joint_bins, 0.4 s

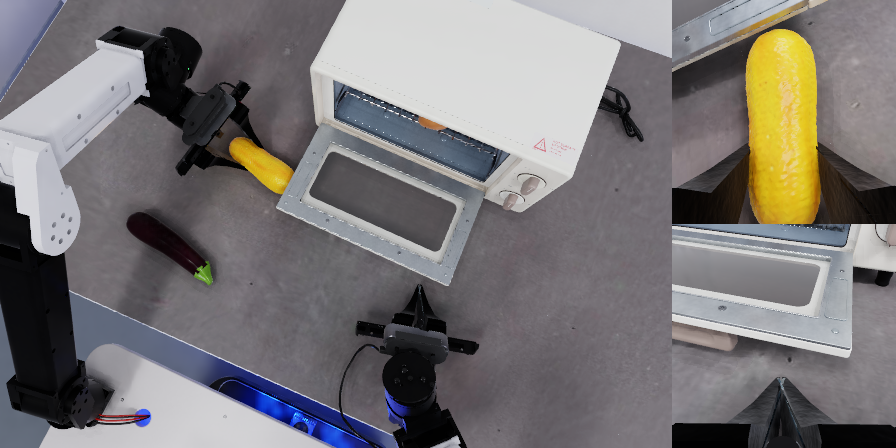R joints 44 106 28 53 28 13, 340 -85 28, 87 21 -44, 23 -97 0, 0. L joints 9 135 105 -66 42 122, 440 253 28, 0 -67 -74, -93 27 -24, 41. Camera 231 1 759, 21 10 -97, 40 -92 -1

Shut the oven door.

121 132 136 126 122 125 0 128 128 128 128 128 128 70
